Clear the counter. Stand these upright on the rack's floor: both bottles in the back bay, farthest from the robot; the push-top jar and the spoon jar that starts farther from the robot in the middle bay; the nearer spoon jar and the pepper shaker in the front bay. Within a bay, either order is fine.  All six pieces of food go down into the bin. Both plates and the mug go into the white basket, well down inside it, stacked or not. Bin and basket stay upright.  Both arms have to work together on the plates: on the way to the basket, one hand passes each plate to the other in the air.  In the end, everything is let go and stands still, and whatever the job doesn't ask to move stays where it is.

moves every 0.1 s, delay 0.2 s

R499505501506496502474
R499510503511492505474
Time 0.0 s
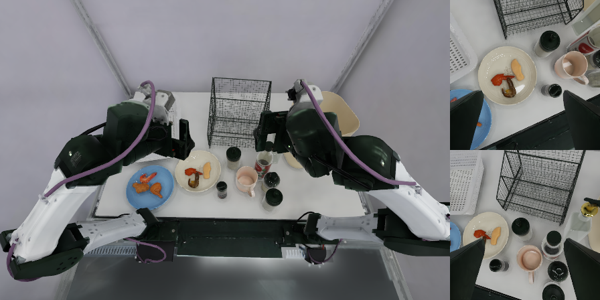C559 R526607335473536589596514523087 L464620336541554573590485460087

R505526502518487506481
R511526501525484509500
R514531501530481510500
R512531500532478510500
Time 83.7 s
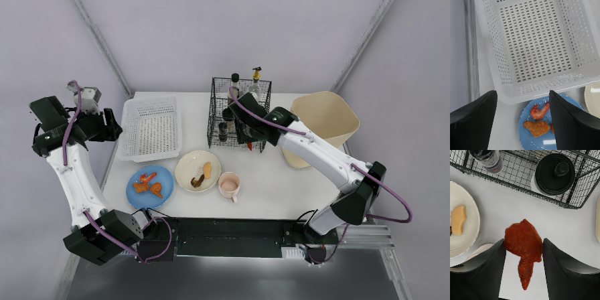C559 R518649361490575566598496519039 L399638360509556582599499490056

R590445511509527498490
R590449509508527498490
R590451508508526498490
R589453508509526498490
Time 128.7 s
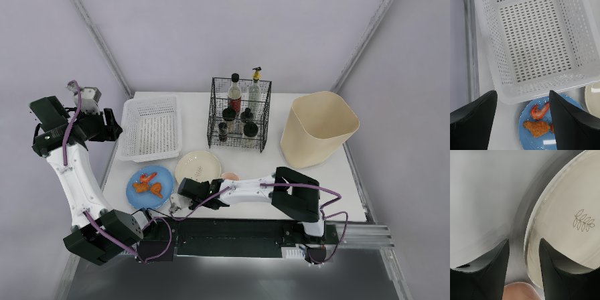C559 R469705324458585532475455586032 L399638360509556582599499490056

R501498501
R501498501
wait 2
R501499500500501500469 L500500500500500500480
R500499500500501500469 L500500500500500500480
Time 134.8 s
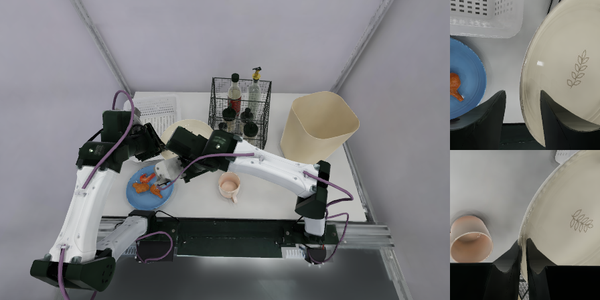C559 R469651330454586524463457582004 L440650345521573565588457520037

hold
hold
hold
hold
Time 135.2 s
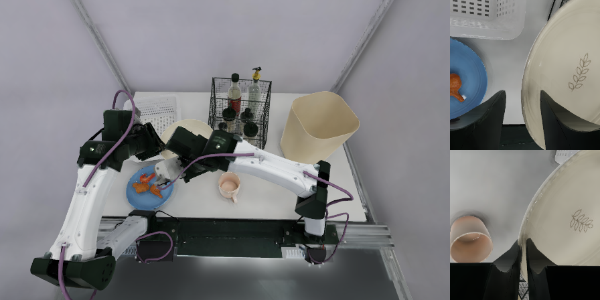C559 R469651330454585524463457582004 L439650346520574565588458521037

L500500500500500500464
L500500500500500500464
L500500500500500500476
R504501501
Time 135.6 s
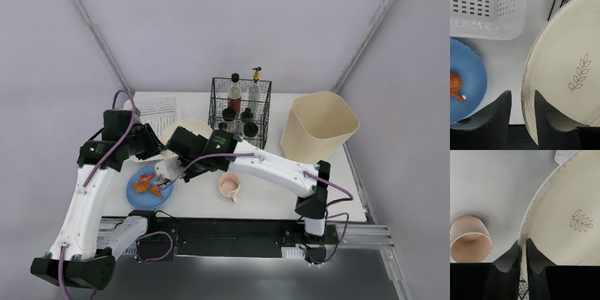C559 R468651329453585524463457582004 L440650346519573565588458522015

R504501501
R504501501
R504501501
R504501501
R504501501
R504501501
R504501501
R504501501
R503501501
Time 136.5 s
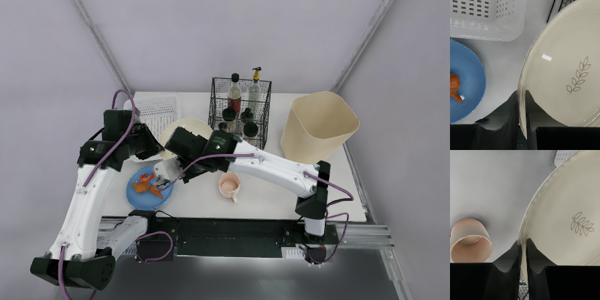C559 R468651329452585523462457582004 L440650346519573565588457522005

R503501501
R503501501
R503501501
R503501501
R503501501
R503501501
R503501500
R503501500
R503501500
R503501501
R503501500
R503500501
R503501501
R502501501
R502501501
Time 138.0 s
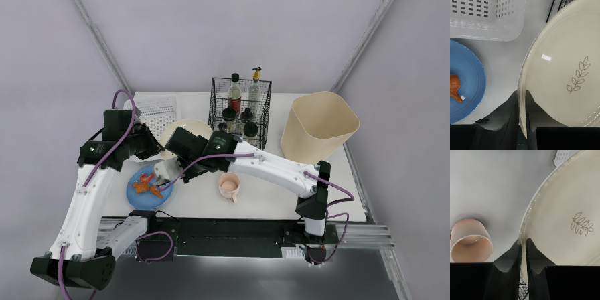C559 R468651329452585523462457582004 L440650346520573565588457521005

R502501501
hold
R501500501500500499526
R501500501500500499526
R500499501500500500522
R488495499500498505500 L502496504501497496497
R482494496500497507500 L503495506502496495497
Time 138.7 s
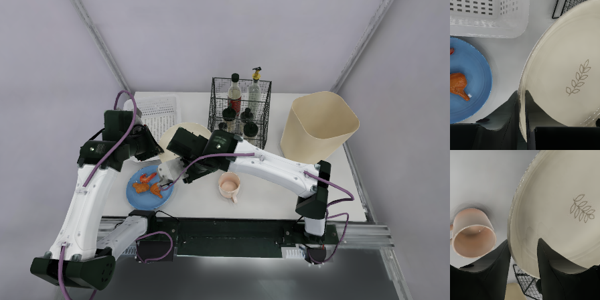C559 R473653330459588524462459583028 L439652345519575563590462519004

R482494496499497507500 L504494506502496495497
R482494496499497507500 L504495506502497495497
R488485492499498505500 L504495506502497495497
R494478489499498503500 L503495505502498496497
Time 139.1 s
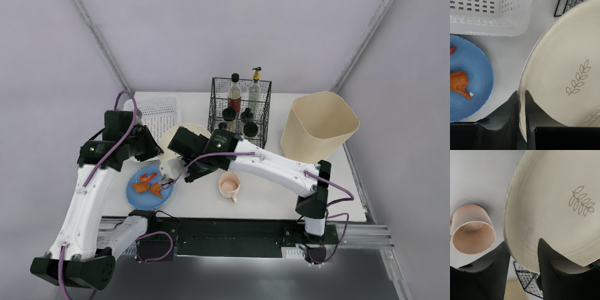C559 R473653330460588525462459583029 L439652345518575563590462520004

R498474488498500502500 L503496504502499497497
R501478487 L502499500
R500488490497503498500
R503500491495504495500
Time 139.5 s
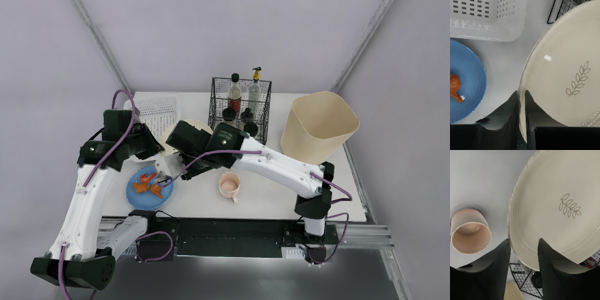C559 R471642329452584526464455582029 L440650346519573565588457522004

R505513491493506493500 L499501499
R504519492492508493500 L499501499
R503520493492510495500 L488502510500491502497
R500519494492511497500 L478503521501481502497
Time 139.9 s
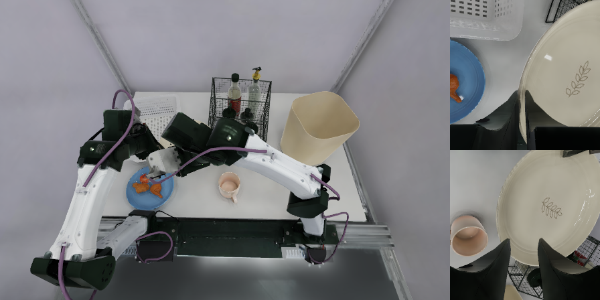C559 R469635328448581527468452582029 L440650346520573565587457522004

R498522495491514499500 L464505536500467502497
R495525496490517500500 L453507550501455502497
R492530497489520501500 L446507557501448501497
R491532498489521502500 L442503560504444502497
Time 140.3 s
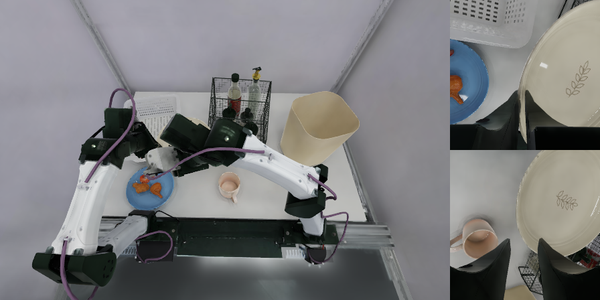C559 R468637327449582526477458588029 L435652350510575565584459535004

R487540498484529505500 L440498561505443502497
R483544497480537508500 L439496560506442503497
R480544496478543512500 L442496556506444503497
R478544496477547513500 L444497552505447504497
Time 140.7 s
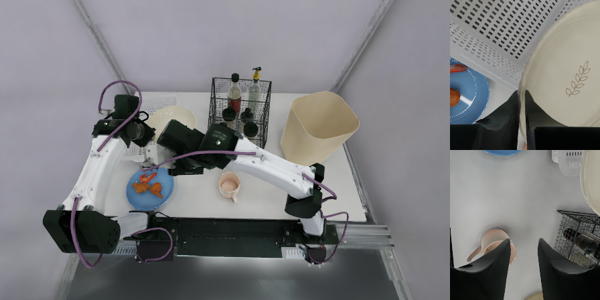C559 R466644326450582527496467594029 L422659366479579557560464572004

R477547496476548513500 L454496540505457504497
R477547496475548514500 L462495530504466503497
R476552497475548513500 L473495513503477504497
R476556498474548513500 L481493503502485504497
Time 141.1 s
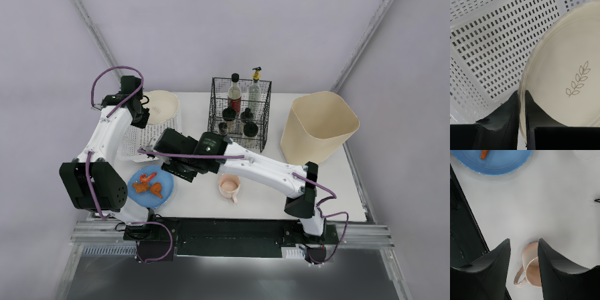C559 R460653325450581530538489592029 L410660383457578545525463589004

R476556499475548513500 L485494497501490504497
R477556500475549512500 L487494496500492504497
R479554500476549512500 L488494497500493505497
R479553500476549512500 L488494497500494505497
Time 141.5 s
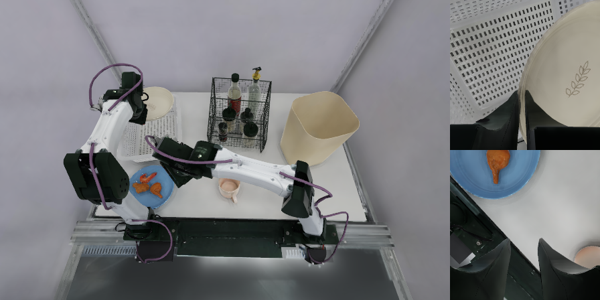C559 R454665324451581532572517568029 L408660386453578541514461591004

R482555500477548511500 L489495498500495505497
R482555500479546510500 L492499498499496503497
R485556502484537505500 L494500499499498502497
R489557505488528501500 L498501500
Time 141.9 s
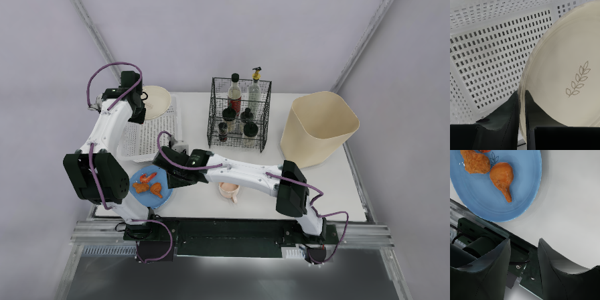C559 R447676323453582534588539526029 L406658386449576539511461591004

R496547505493518498500
R502535504496511496500
R506523503498507496500
R508519503500505495500
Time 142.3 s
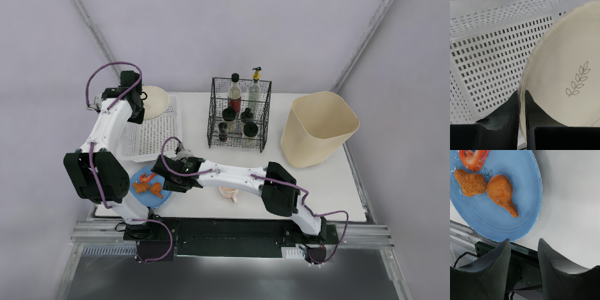C559 R442686324456583534589547500029 L404658385447576538510462592004

R509520502500504494500
R510520501500504494500
R510520501500503494500
R510519500500502494500
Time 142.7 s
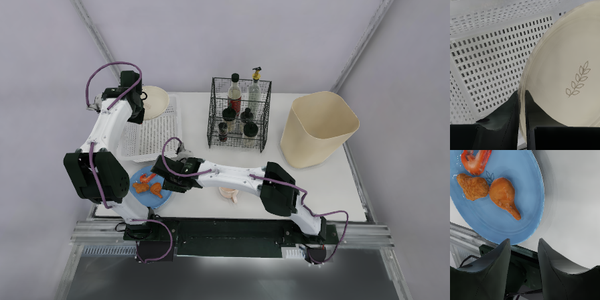C559 R441687324456583535588548497029 L404658385447576538510462592004

R507513500500501496500
R504506499
R502500499
R500497499
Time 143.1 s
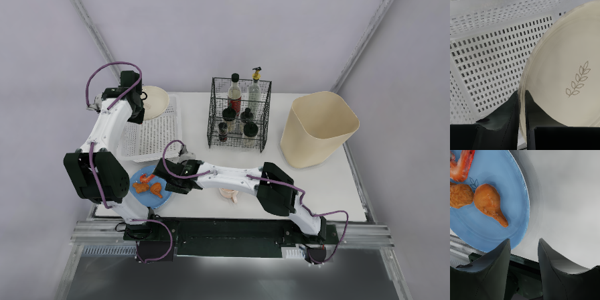C559 R444692325461585536590544494029 L404658385447576538510462592004

R500497499
R500497499
R500497499
R500498499
R500497499
R500497499
R500498500
R500497500
R500497500
R500497500
R499497500
R499497500
R499497500
R494504502499500502500 L500513503502498500497
R488511504499499504500 L500525506503497499497
R486517506499499504500 L500544506502496499497
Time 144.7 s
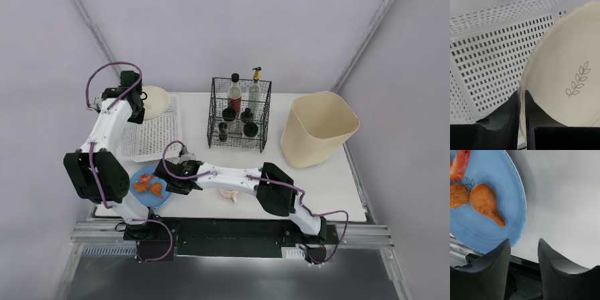C559 R444692324462585536590543494029 L405659386447576538510461592004

R484523508499499503500 L499553507502495498497
R485530507 L500557509503495498497
R486532508 L500558511504495498497
R486526509 L500556511505496499497
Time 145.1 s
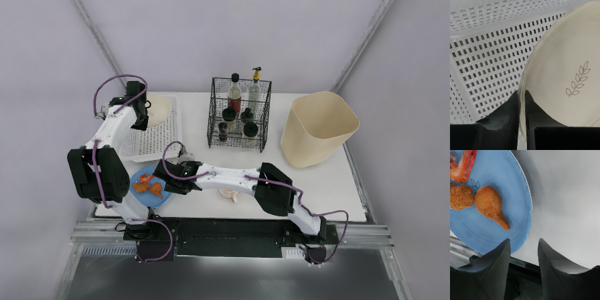C559 R442694325460584537589545495029 L405672385447577535509464593004

R485519511499499503500 L500553511505497499497
R486510511500499504500 L500546510505498500497
R488505510500499504500 L500540509505498500497
R490503508500499504500 L500531506504498500497
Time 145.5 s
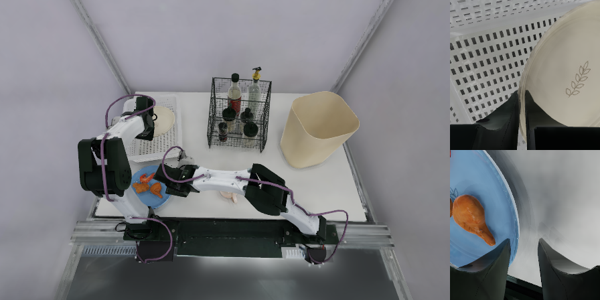C559 R441703326463586536591542494029 L404690385447579532507466594004

R491502507499499503500 L500525503503498500497
R492502506499499503500 L500515502502498500497
R492503506 L500509501
R494504506 L500506500
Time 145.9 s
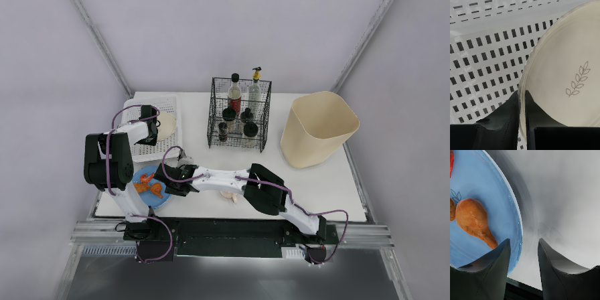C559 R440703326462585536590543494029 L404700386447578533506465593004

R496503503 L500505498
R497501501 L500505498
R498499499 L500505497
R498498499 L500505497
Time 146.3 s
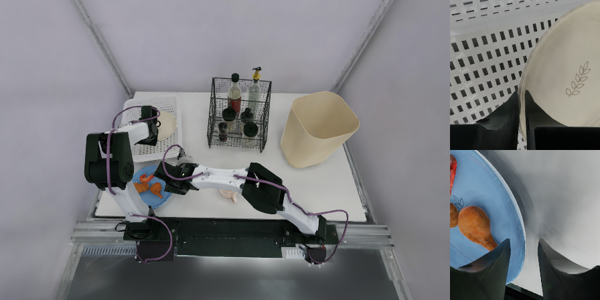C559 R439704328460585535589544494029 L404701387447578534506464593004

L500504497
L500503497
L500503497
L500503497
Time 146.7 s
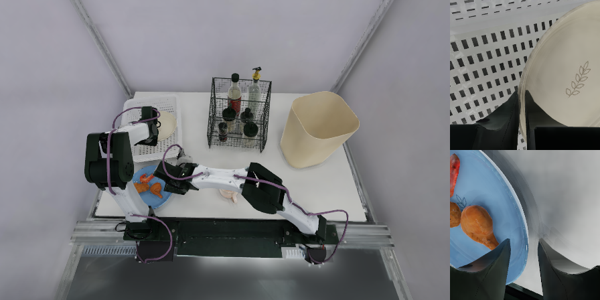C559 R438704328459584535589545495029 L404701387447578534505463593004

L500502497
L500502497
L499502497
L499502497
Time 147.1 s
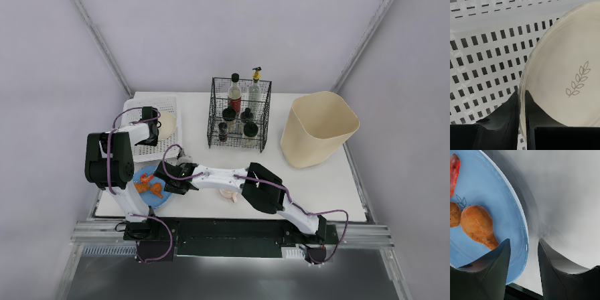C559 R438704328459584535589545495029 L405701387447578534504462592004

L499502497
L499502497
L499502497
L499502497
L500502497
L499502497
L499502497
L500502497
L500501497
L500501497
R501500500500500500472 L500501498499500500523
R501500500500500500472 L500501498499500500523
R501500500500500500483 L500501499500500500520
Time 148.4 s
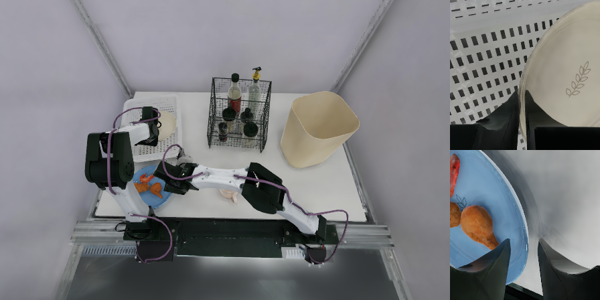C559 R438704328459584535589545495024 L405702387447578534504463593005

R502500499 L500495505
L500492508504500499500
L500492508504500499500
L500492508504500499500
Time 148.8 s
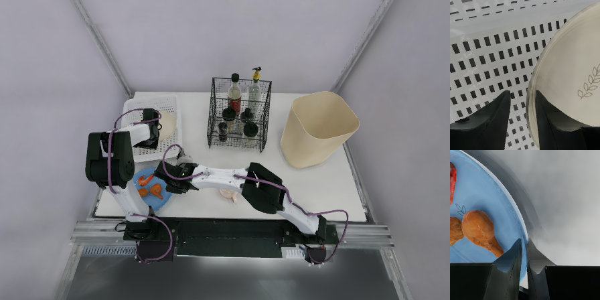C559 R438704328459584535589545495004 L404704384447579531505467594026

R506490497500500499498 L500484501503500499500
R511480494500500498498 L500475495501500499500
R513470493500497499498 L500461488
R515460494500495501498 L500449483500500499500
R520462502501486503498 L500433480
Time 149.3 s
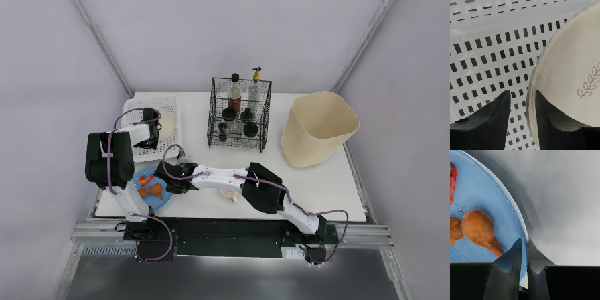C559 R439704328460585535590544494004 L404703383447579530505468594026

R523466507501477505498 L499424479501502499500
R536473518501468506498 L499429482501508501500
R543477530501464507498 L498438485501513503500
R542478532502464507498 L499453486500525507500
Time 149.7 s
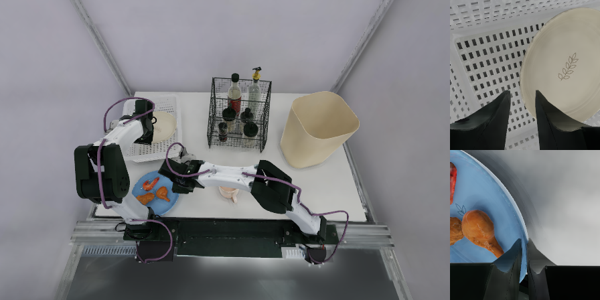C559 R446700325461587530592540503004 L405687380447578532506465594026

R534476529503466509498 L500463487499534510500
R517478517504474510498 L500464485499542513500
R507482509504481510498 L501464485500547515500
R497494502503488510498 L502463487501551516500
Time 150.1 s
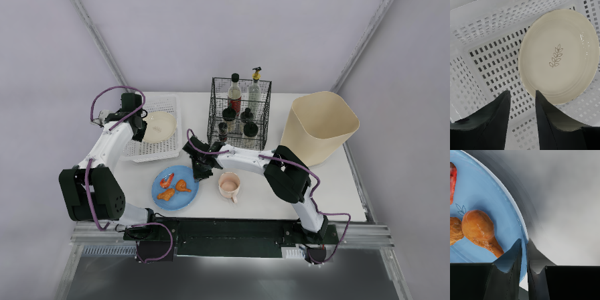C559 R465700338457589515588538527004 L403669375449574545528465589026

R492503500502492510498 L504463488502553517500
R491506498501495509498 L506464489502555517500
R493507499501497506498 L508465489503556517500
R495504499500498504498 L509464490503556516500
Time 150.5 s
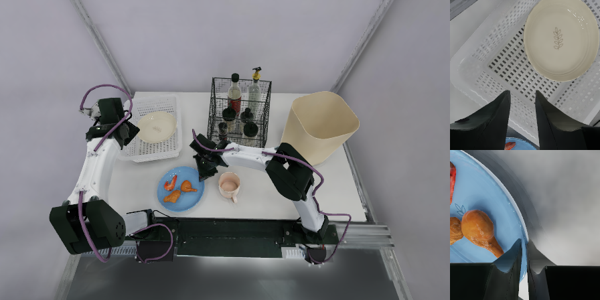C559 R468703339454588512584540537004 L401660369459568561562472573026

R497502500500498503498 L510462489504556516500
R498502499 L511457490506554516500
R498502500 L512454490509552515500
R499502500 L510459492510543513500
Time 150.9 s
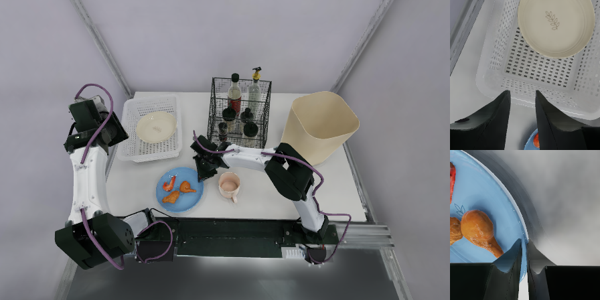C559 R466704339450586511582543538004 L398651363483565574593486534026

R499502500 L507465495509534510500
R499502500 L509477499507524505500
L511486502505516501500
R501502500 L512492504504511499500
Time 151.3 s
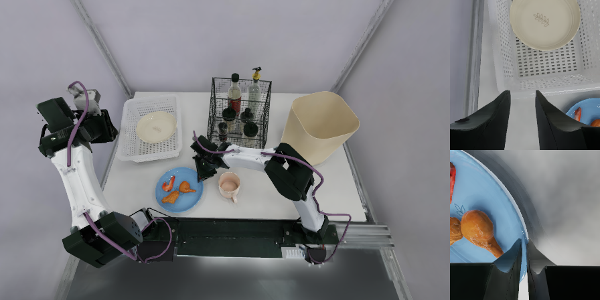C559 R466704339449585511581544539004 L396640359500559581600499501026

R501502500 L510493504504508498500
L508492505504507498500
R501502500 L508492505504506497500
R501501500 L507492504504505497500
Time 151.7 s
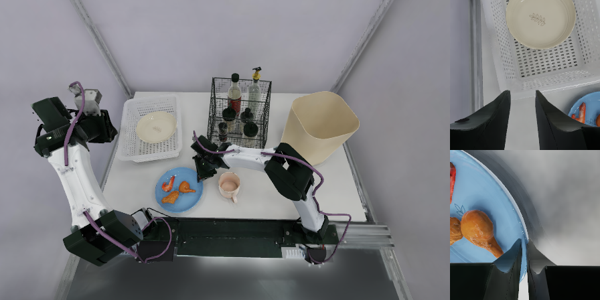C559 R466704339448585511580544539004 L397639359504559581600501494026

R501501500 L505493503503503498500
R501502500 L502495502
L501497501
hold
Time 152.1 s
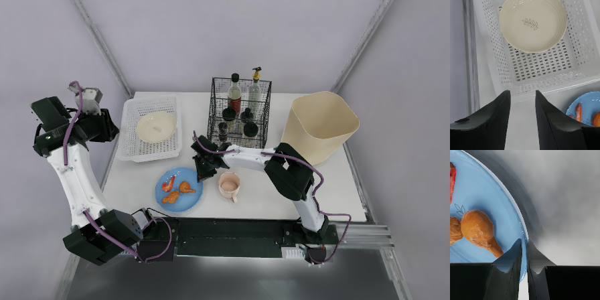C559 R466704339448585511580545539004 L399638360509556582599499489026

hold
hold
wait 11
R501501500500500499526
R501501500500500500526
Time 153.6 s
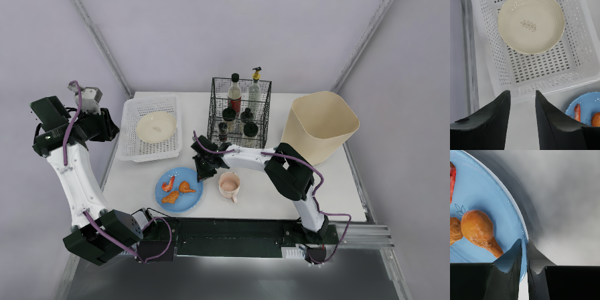C559 R466704339448585511580545539004 L399638360510556582599499488026

R501500499500500500522
R500497500
R500497500
R500497500
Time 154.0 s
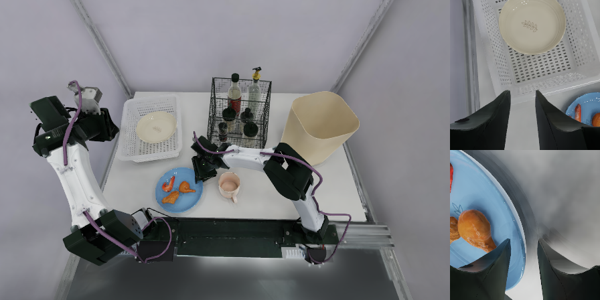C559 R466705339449585510581544540028 L399638360510556582599499489026

R500497500
R504487499500500500500
R508477498499500498500
R509466499501497498500
R509456501502495498500
R498452502509486499500
R489451502514478500500
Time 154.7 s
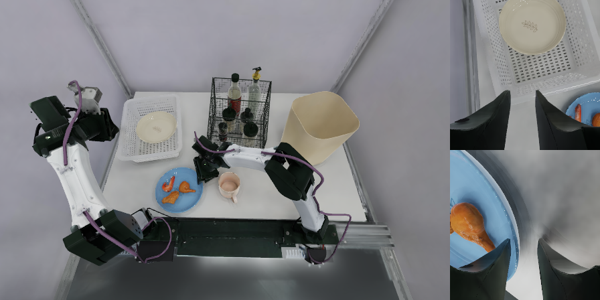C559 R469705337452588507582541539028 L399638360510556583599499489026

R483455495520467499500
R480461489523459496500
R476468482525454494500
R474475480525451493500
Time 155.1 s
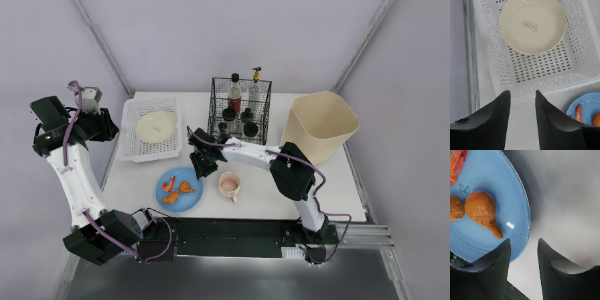C559 R468695339453588507574535558028 L399638360510556583599499489026

R477484482523453491500
R481489485522456491500
R483492490518465493500
R483494492514473496500
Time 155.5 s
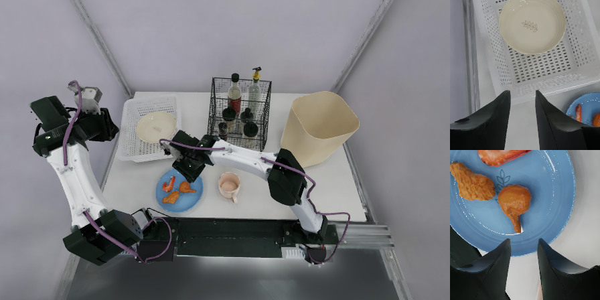C559 R458687333453588506540516590028 L399638360510556583599499489026

R488495496509483498500
R492496498506491499500
R496496499504496500500
R495494499503498501500
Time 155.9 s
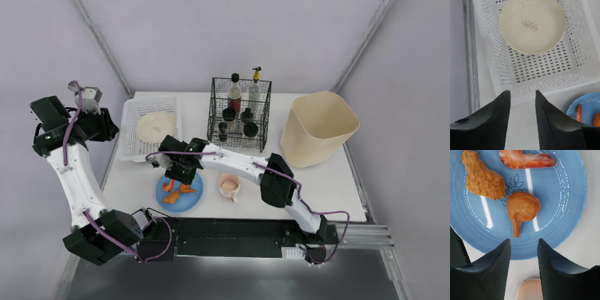C559 R454687331456590504516504599028 L399638360510556583599499489026

R494493499502498502500
R494493499
R494493498
R494494499
